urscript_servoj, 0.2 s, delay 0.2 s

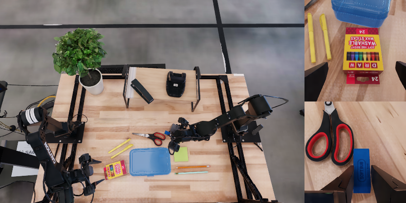R joints 14 97 40 -1 22 31, -17 -98 38, 25 56 -79, 91 -41 0, 18. L joints -71 96 50 -43 -48 -89, -213 256 85, 22 -71 -67, -96 -29 0, 79. Camera -291 14 1051, 42 -1 -91, -1 -100 1
servoj([0.2371, 1.6857, 0.6922, -0.0164, 0.3811, 0.5343]) # right
rq_move(196) # right
servoj([-1.2425, 1.6685, 0.8795, -0.7560, -0.8442, -1.5468]) # left
rq_move(3) # left

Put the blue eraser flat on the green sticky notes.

servoj([0.2966, 1.6348, 0.6352, 0.0005, 0.3637, 0.5056]) # right
rq_move(250) # right
rq_move(0) # left
